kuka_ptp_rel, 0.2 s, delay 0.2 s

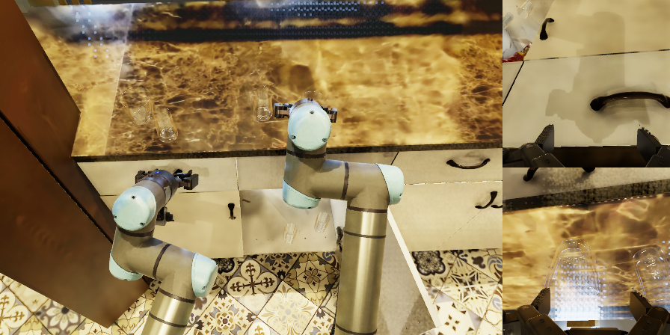R joints 81 -92 60 -105 -91 1, 592 -157 103, 72 -12 -68, 16 99 0, 87. L joints 67 -113 94 -115 -79 -12, 496 188 -27, 70 -8 -71, 11 99 0, 87. Camera -41 -1 860, 52 -2 -85, -4 -100 -1

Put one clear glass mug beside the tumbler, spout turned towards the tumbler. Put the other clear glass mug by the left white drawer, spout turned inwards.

R: PTP_REL {A1 3.07, A2 1.40, A3 -1.84, A4 0.85, A5 -4.37, A6 3.97}
R: GRIP(87.5)
L: PTP_REL {A1 1.02, A2 0.99, A3 -2.05, A4 0.60, A5 -1.03, A6 1.15}
L: GRIP(87.6)
